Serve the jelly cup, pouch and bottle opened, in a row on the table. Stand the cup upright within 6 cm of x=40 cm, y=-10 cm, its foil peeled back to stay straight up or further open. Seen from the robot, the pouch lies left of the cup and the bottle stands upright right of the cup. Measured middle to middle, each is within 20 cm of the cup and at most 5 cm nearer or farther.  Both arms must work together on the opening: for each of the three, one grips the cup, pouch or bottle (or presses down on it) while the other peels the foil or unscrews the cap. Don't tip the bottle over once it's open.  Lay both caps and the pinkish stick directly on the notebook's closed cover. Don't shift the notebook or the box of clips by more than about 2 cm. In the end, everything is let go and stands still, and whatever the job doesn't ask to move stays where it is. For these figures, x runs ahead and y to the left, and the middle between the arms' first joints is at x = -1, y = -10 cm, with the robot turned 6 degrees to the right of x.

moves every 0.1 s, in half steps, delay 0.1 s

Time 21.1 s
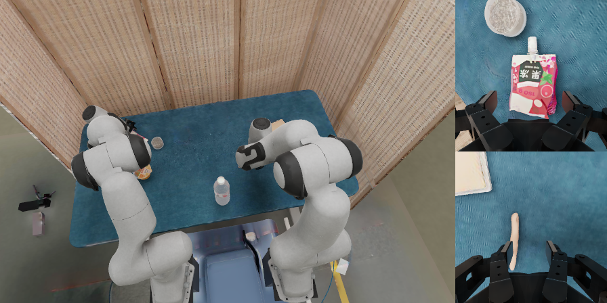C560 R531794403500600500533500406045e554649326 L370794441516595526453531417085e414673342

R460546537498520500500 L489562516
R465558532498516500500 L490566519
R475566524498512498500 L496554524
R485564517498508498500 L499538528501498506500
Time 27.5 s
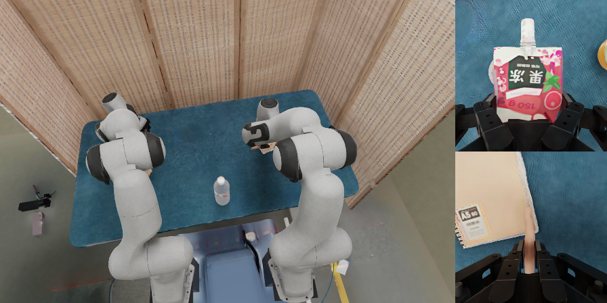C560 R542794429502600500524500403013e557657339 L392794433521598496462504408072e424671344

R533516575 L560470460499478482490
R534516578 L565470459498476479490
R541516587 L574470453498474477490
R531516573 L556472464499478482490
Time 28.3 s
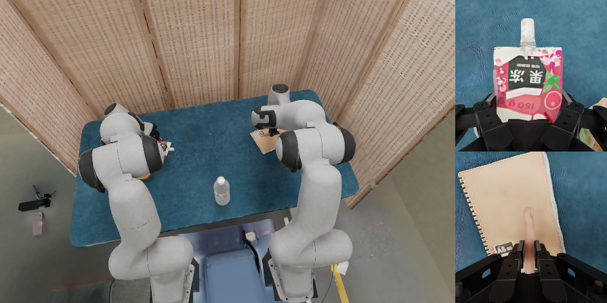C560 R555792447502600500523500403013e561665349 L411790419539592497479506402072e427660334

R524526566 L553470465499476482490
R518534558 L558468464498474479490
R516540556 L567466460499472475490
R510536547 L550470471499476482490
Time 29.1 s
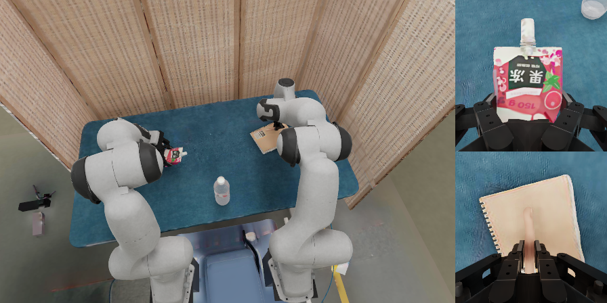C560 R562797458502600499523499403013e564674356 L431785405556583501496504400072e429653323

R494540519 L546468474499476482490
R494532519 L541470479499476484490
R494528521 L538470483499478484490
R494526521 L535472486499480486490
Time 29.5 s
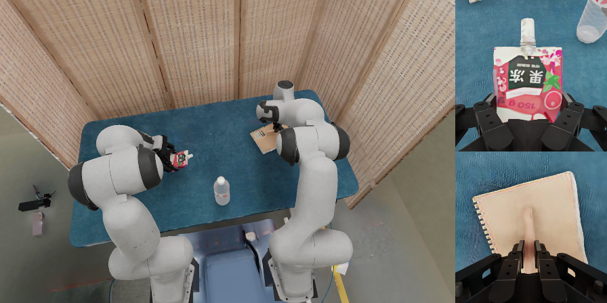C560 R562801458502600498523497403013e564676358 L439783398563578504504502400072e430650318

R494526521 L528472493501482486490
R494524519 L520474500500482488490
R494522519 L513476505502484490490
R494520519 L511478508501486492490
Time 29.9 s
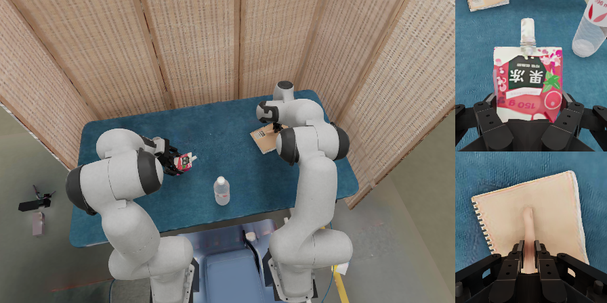C560 R562802458502600497523497403013e564677358 L445782394566575506509500400072e431648314

R494520519506498503490 L510478510501486492490
R494520519506498503490 L510478512501486492490
R497518518 L510478512501486492490
R497514514 L508478514501486492490
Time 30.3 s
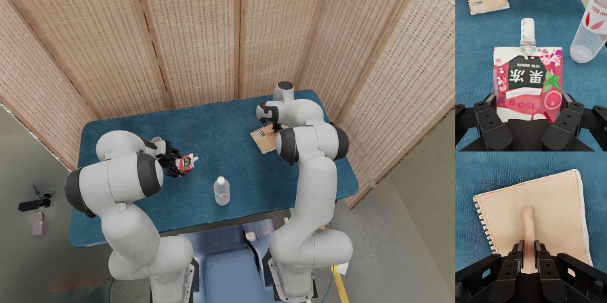C560 R562803459500600499524499403013e564678359 L447782392568573507511499401072e432647313

R497508507 L503480515501488494490
R497500506 L499480518503490494490
R498496502 L496482522503490494490
L496482524503490494490
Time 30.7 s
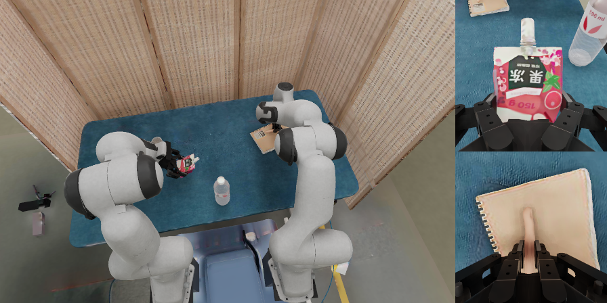C560 R562805461500600500524500403013e563679360 L448781391569572508512499401072e432647312

L496482524503490496490
L496482524503490496490
L494484521503492496490
L493490517500494498490
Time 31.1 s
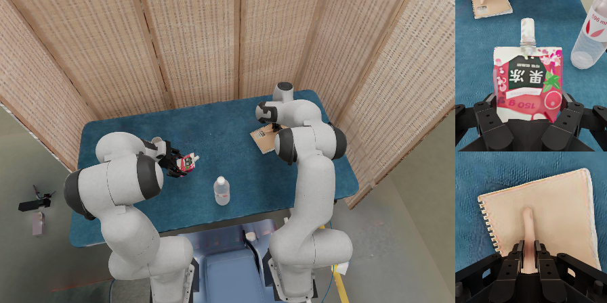C560 R562805461500600500524500403013e563680360 L448780392569571510515500401072e432646311

L494494511
L497498507
L499502504
hold
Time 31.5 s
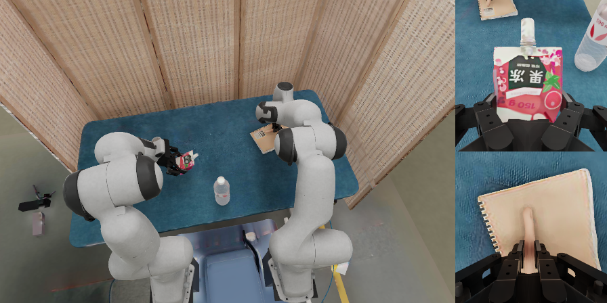C560 R562805461500600500524500403013e563680360 L448778393569571512517500401072e432646311

L500504500
L500504500
L500504500
L500504500
L502506500
L502506500
L502504502
L500504502
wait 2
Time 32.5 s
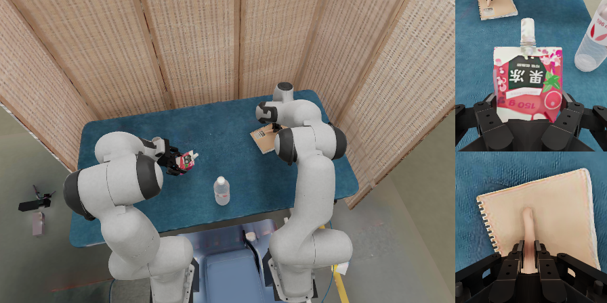C560 R562805461500600500524500403013e563680360 L448779394570571512517499401072e432646311

hold
hold
hold
R500498498500500500527
R500498498500500500527
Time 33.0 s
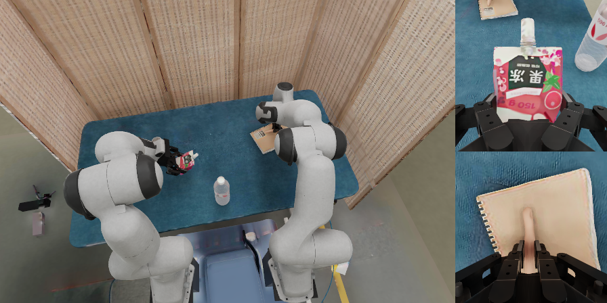C560 R562805461500600500524500403013e563679360 L448779394570571511517499401072e432647311

R500498498500500500526
R500498500500500500517
R500488500500500500507
R500480500
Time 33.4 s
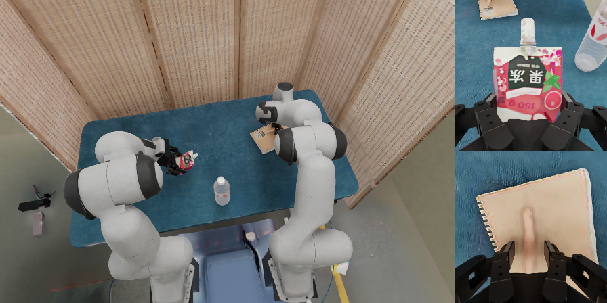C560 R562805460500600500524500403040e563679360 L448779394570571512517499401072e432647311

R498454498
R497432495
R476422477495502505500
R456418461492504511500
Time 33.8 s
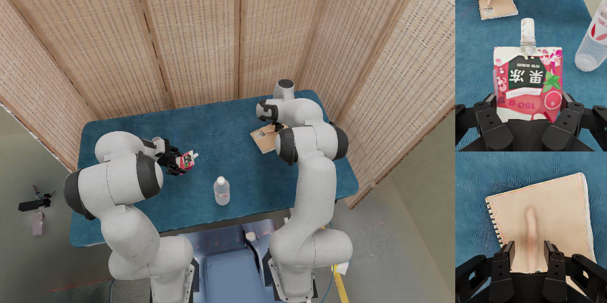C560 R562799461500600501524501403040e563676358 L448779394570571511517499401072e432647311

R435432447491506515500
R426448437489506516500
R423460433488506518500
R449478448490506512500
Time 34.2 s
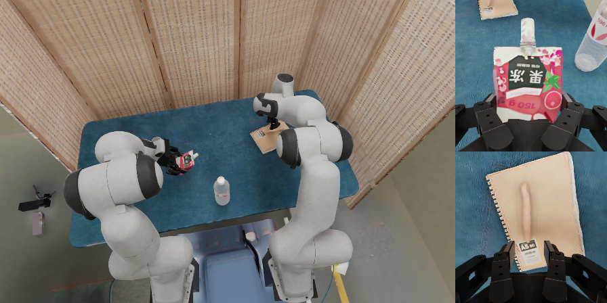C560 R552788456493600499522501403040e562669352 L448779394570571511517499401072e432647311

R451478448492508513500
R447476447491508515500
R433470443491510517500
R450474454492508513500
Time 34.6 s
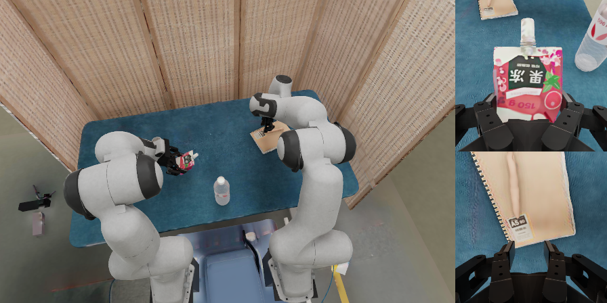C560 R543785449485599496520499402040e562665348 L448779394570571511517499401072e432647311

R448470454492506513500
R442470451489508514500
R433466445489510516500
R449474456492508511500
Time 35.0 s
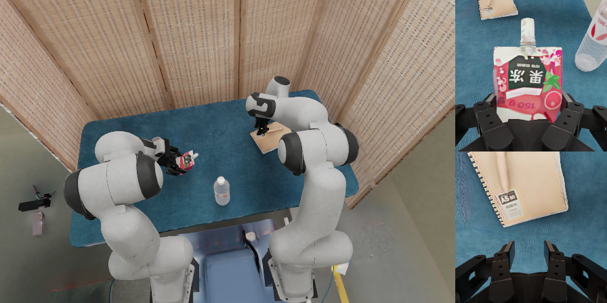C560 R534781443478597494518498402040e561661344 L448779394570571511517499401072e432647311

R448472454492508511500
R444470451490508512500
R433466445489510516500
R449472458490508512500
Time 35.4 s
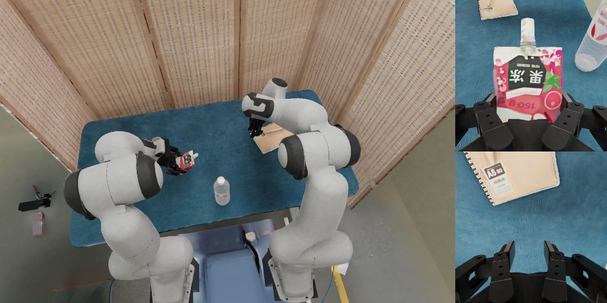C560 R525778437471595492516497401040e560658340 L448779394570571511517499401072e432647311

R447470456492508513500
R444468453489510514500
R433464447489510516500
R451472458492508511500
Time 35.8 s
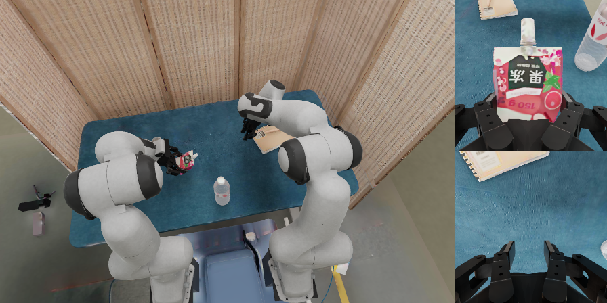C560 R516774431463592491514495401040e559655336 L448779394570571511517499401072e432647311

R447470456492508513500
R444468453489508514500
R432464449489508516500
R449470460492506511500
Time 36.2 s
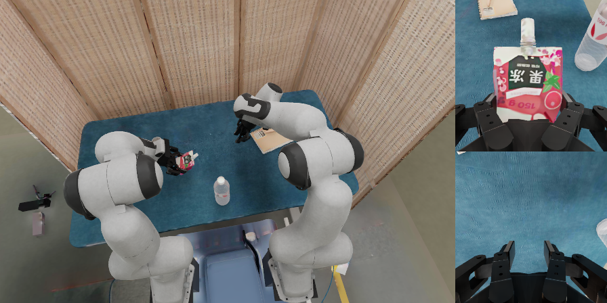C560 R508770425457590489511494401040e559652332 L448779394570571511517499401072e432647311

R447468458492506513500
R441466454491508515500
R430462450489508516500
R447470459492504513500
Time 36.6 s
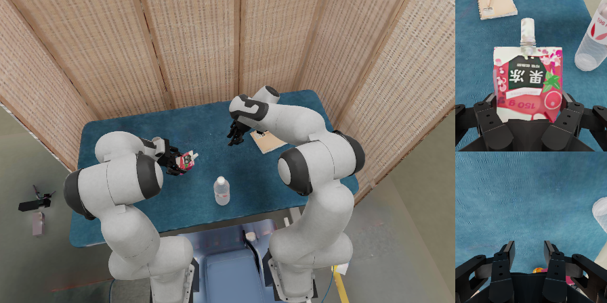C560 R499767419451586488509492401040e558650328 L448779394570571511517499401072e432647311

R445468459492504513500
R439466456491506515500
R428462450491506517500
R443470459493502513500
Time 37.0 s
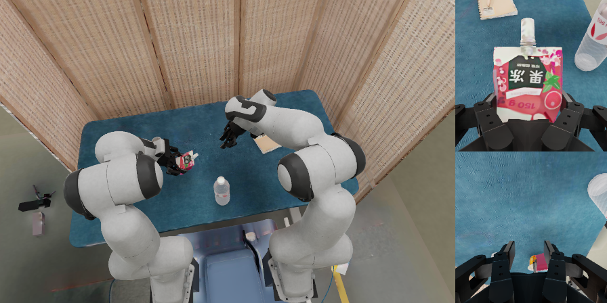C560 R490762412443581487506489401040e556648324 L448779394570571511517499401072e432647311

R441468456493502513500
R435466455493504515500
R428462452492504519500
R420470450493504517500
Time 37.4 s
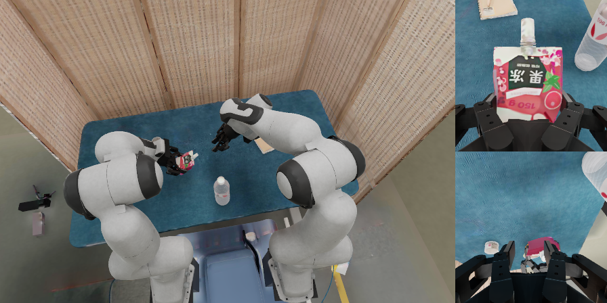C560 R481759406437577487504486401040e555647320 L448779394570571511517499401072e432647311

R421478453495502515500
R441486467496500511500
R452504483499500506500
R460516495
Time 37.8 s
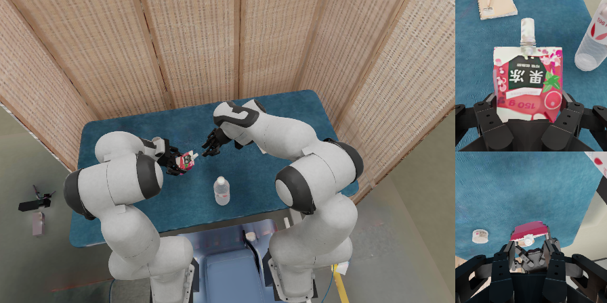C560 R470756398432572485504483402040e553646317 L448779394570571511517499401072e432647311

R465520502
R463524503
R464524508
R466522508
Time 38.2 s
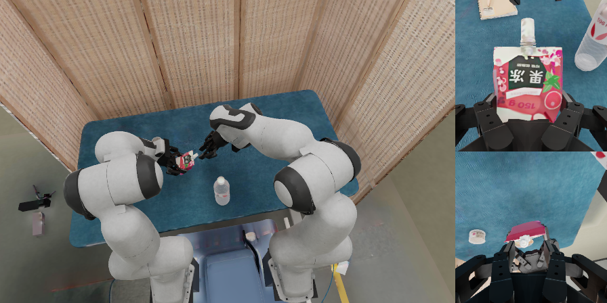C560 R468758396432572485503483402040e552646318 L448779394570571511517499401071e432646311

R466520510
R465518512
R465516512
R465514512
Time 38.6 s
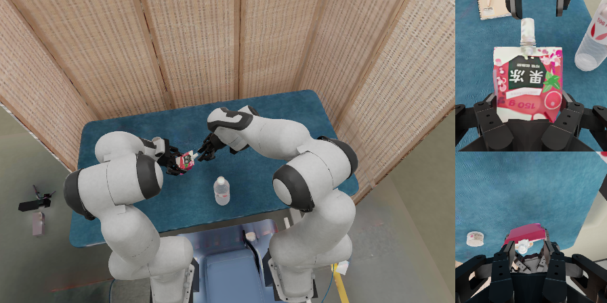C560 R466761395432572485503483402040e552647320 L448779394570571511517500401071e432646311

R467512514
R471506515
R472504517
R474500518
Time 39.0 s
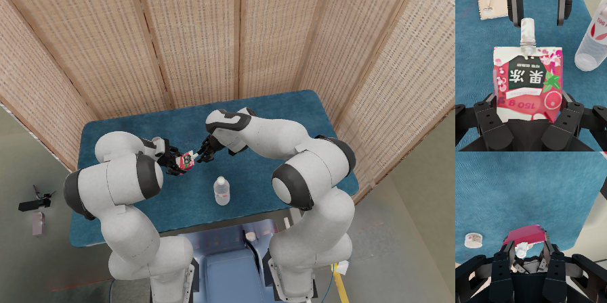C560 R465763395433572485503483402040e551647321 L448779394570571511517499401071e432646311

R474500518
R474500518
R474500518
R477500516
R483502513
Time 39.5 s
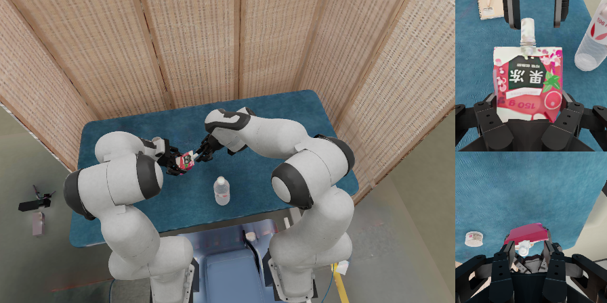C560 R463763396432572485504483401040e551648322 L448779394570571511517499401071e432646311

R490502508
R497500504
hold
R502498498
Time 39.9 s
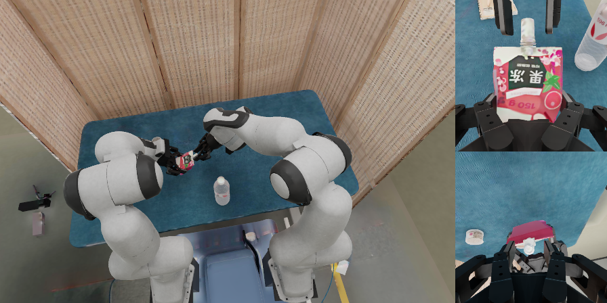C560 R461763397431571485504483402040e550649324 L448779394570571511517500401071e432646311

R505496497
R505498497
R505498497
R505498497
R505498497
R505498497
R505498497
R505498497
R505498497
R505498497
R503500496
R503500496
hold
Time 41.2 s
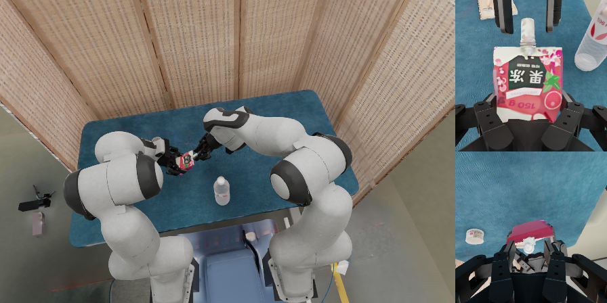C560 R461763397431571485504483401040e550649324 L448779394570571511517500401071e432646311

hold
hold
hold
hold
R500500502500500502460
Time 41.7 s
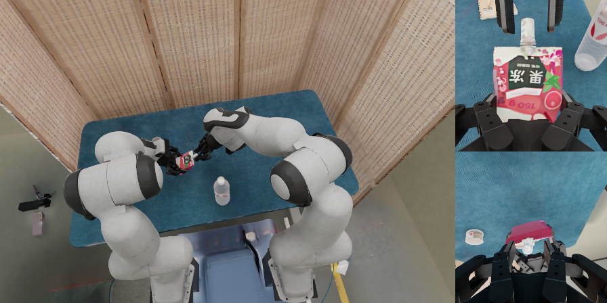C560 R461763397431571485504483401040e550649324 L448779394570571511517500401071e432646311

R500500502500500502460
R500500502500500500464
R500500500500500500474
R500500498500500500484
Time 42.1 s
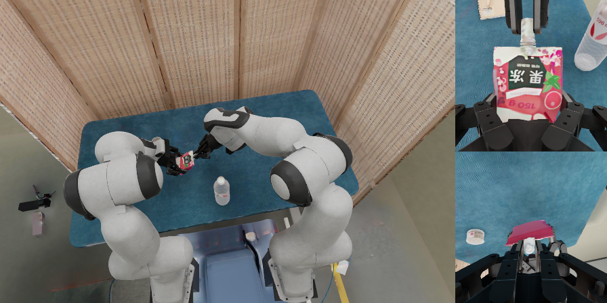C560 R461763397431571486503483401016e551649324 L448779393570571511516500401071e432646311

R500500498500500500484
R500500498500500500484
hold
R500500498531466508490
R500500498565432514490
R500500500584412518490
R500500500568430515490
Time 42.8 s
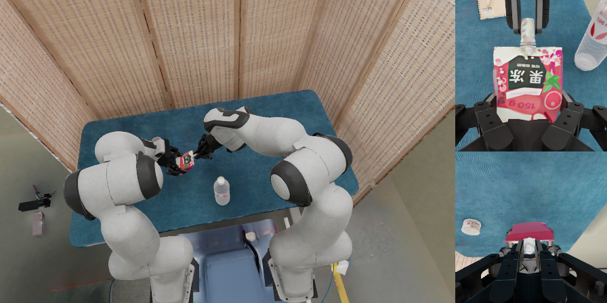C560 R461763397431571486522502403016e551649324 L447779394569571511517500401071e432646311

R500500500574424516490
R500500500584412518490
R500502500594404520490
R498502500572426516490
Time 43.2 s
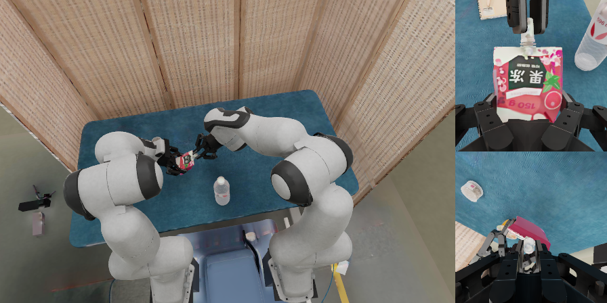C560 R461763397431571486557542429016e551649324 L447779394569571512517500401071e432646311

R498502500575422514490
R498502502587412516490
R498502502594402518490
R496504499573426514490
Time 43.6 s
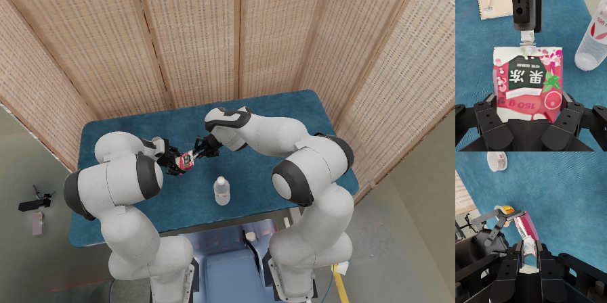C560 R462762397430570486572567482016e552649324 L447779394569571512517500401071e432646311

R496504499577422514490 L504500499
R494504499587412516490 L504500501
R494504501596402518490 L504500501
R494504501573424514490 L504500501
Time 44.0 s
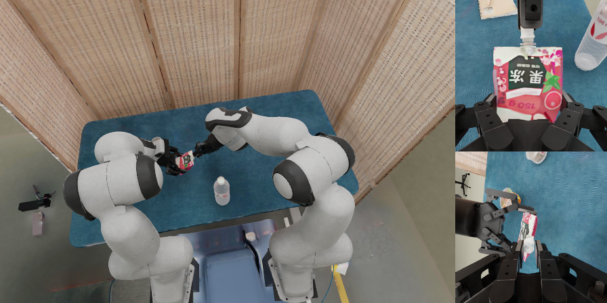C560 R462762397430570486560569541016e552648324 L447779393569571512517500401071e432646311

R492504500577420512490 L504500501
R490506498587410514490 L504500501
R496500499577420512490 L504500501
R500494500561434511490 L504500501
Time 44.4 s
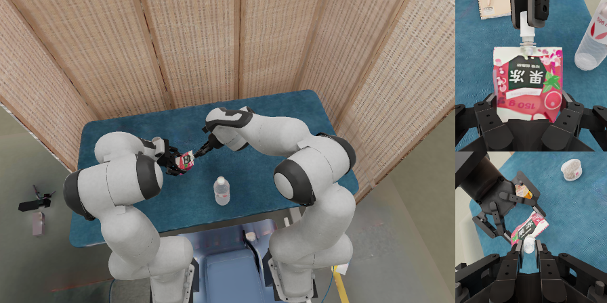C560 R462762397430570486529545585016e553648324 L447779393569571512517500401071e432646311

R510486502546450506490 L504500501
R518476503536460505490 L504500501
R529464506526470505490
R537454507520478504490
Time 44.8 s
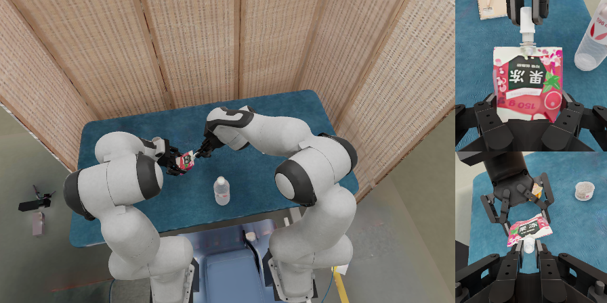C560 R464761398430570486504523597016e553648323 L448779393569571511517500401071e432646311

R528462505512486502490
R518472501506492499490
R509488494502494498490
R504496491500494498490 L496500501
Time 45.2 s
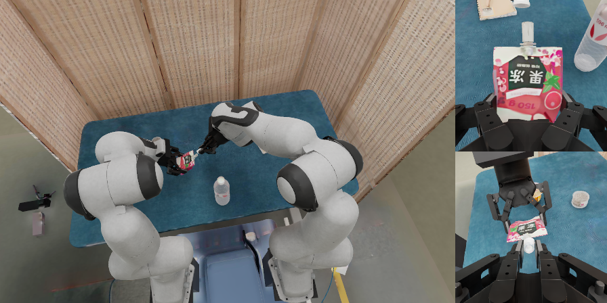C560 R468756399430570488498516599016e554646319 L448779393570571511516500401071e432646311

R503500493498494498490 L496500501
R501500492498494498490 L496500501
R501498496 L496500501
L496500501
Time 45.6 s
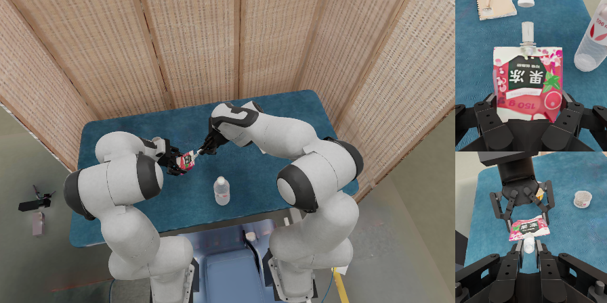C560 R468756398430570486496515599016e554646319 L448779393570571511516499401071e432646311

R502496502
R499496504
R499496504
R497496504
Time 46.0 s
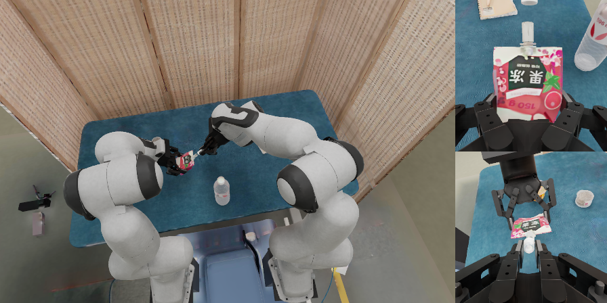C560 R468756398431571486495515599016e554646319 L448779393569571511517499401071e432646311

R495498503
R498498502
hold
hold
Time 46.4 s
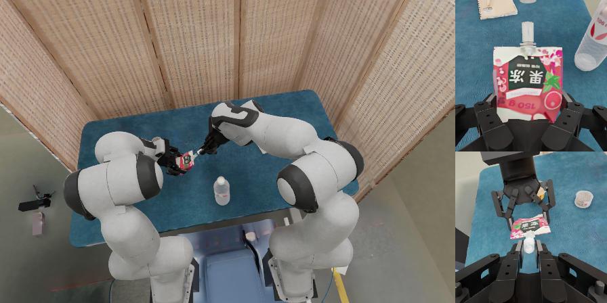C560 R468755398431571486495515599016e554646319 L448779393569571511517499401071e432646311

hold
hold
R511508506500500498490
R524514513501500494490
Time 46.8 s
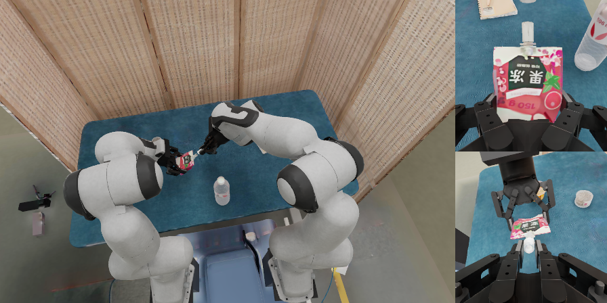C560 R468755398431571486496516599016e554646319 L448779393569571511517499401071e432646311

R548524525502500488490 L498504500499500504490
R566534537503502482490 L494506499500500508490
R572536542503502482490 L491510496500500510490
R573540544504502480490 L483518493498500520490
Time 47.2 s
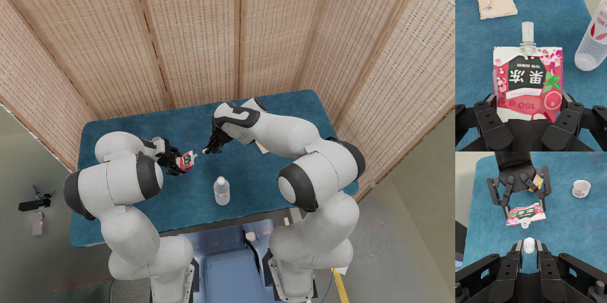C560 R475758401436576486496515599016e555646319 L447779394569571512517500401071e432646311

R572544548506502481490 L478526488495502528490
R572546550506502481490 L475530483494502533490
R574548552506502481490 L473532479493502537490
R573550554508502479490 L473532479493502539490
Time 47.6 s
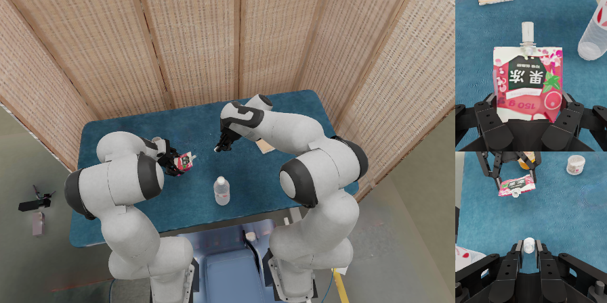C560 R488763406445582487498514599016e557647321 L444782394562578511518500402071e433646311

R573550556508502479490 L472530476494502542490
R573550556508502479490 L472528476494502542490
R573548558508502479490 L472526476495502540490
R573548558508502479490 L472524476497502540490
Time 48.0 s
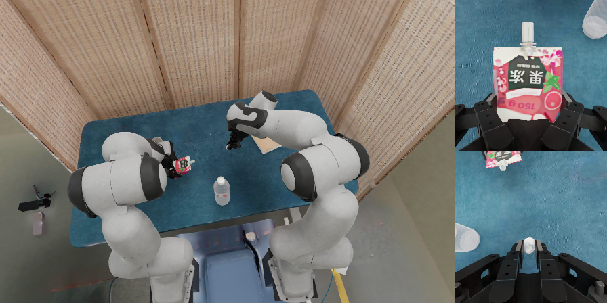C560 R501768412455589489499512599016e559648325 L439788392547588507518498402071e434646312

R571550558508502481490 L470522478497502540490
R571550558508502481490 L471524478497502540490
R569552558510502479490 L471524478497502540490
R569552558510500479490 L471524480497502540490
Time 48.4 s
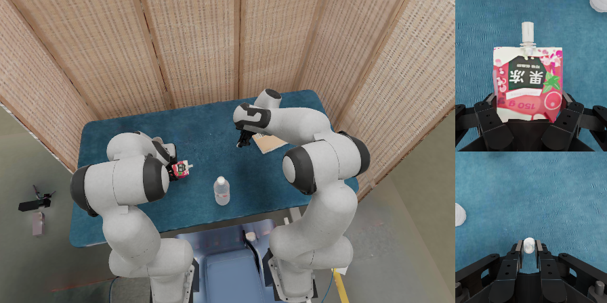C560 R514774419466593491501510599016e561650329 L435792389530595503518498402071e436646312

R569552558510500479490 L471526482497504538490
R567550557508500479490 L470528484497504538490
R567550557508500479490 L474532489500502533490
R566550559510500479490 L479536492501502527490
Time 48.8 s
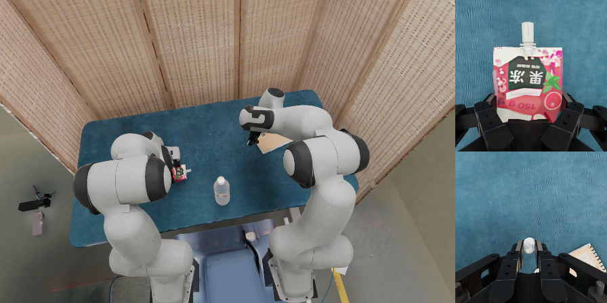C560 R526780425477597493501508600016e562653333 L430796387512599499517497402071e437647313

R566552559510500479490 L483540493502502523490
R566552559510500479490 L489544496503502517490
R566554559510500479490 L494546499504504511490
R565552557510500481490 L500546500503504507490
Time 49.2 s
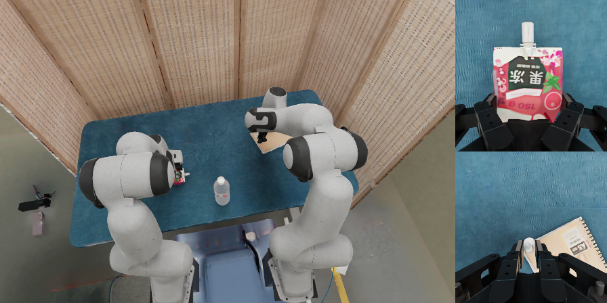C560 R539785431489599496502505600016e563656338 L427802385503600498518498402071e438649317

R553558553507500483490 L502540502503504505490
R540558546507498487490 L505530505503504505490
R527556540508498489490 L506522509506504503490
R512544533507498493490 L508512514506504503490
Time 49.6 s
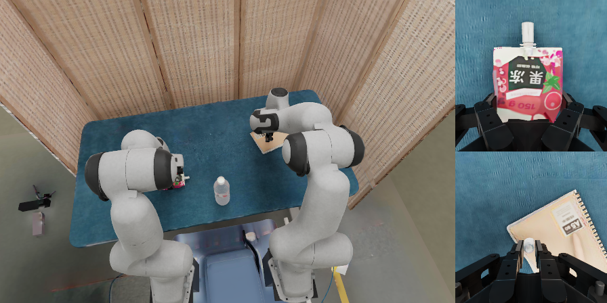C560 R549791436497600497503503600016e564660343 L426807384501600497518497402071e438652322

R501542525507498497490 L508506514506504501490
R494540521 L508502512506502501490
R492540519 L508500512506502501490
R493538517 L508500510506502501490
